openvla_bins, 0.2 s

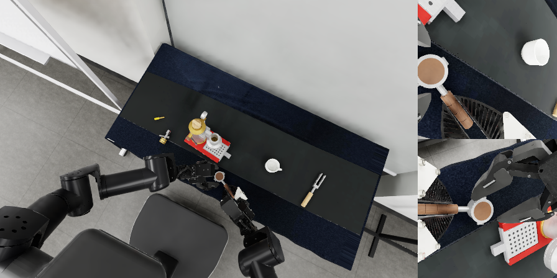R 88 229 1126, -18 -30 94, 78 -62 -5, 18. L 40 169 1124, 66 17 73, 3 97 -25, 61. Camera 1174, -1 -25 -97

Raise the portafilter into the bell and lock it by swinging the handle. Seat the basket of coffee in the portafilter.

127 127 126 128 128 128 0 118 125 116 128 128 128 189
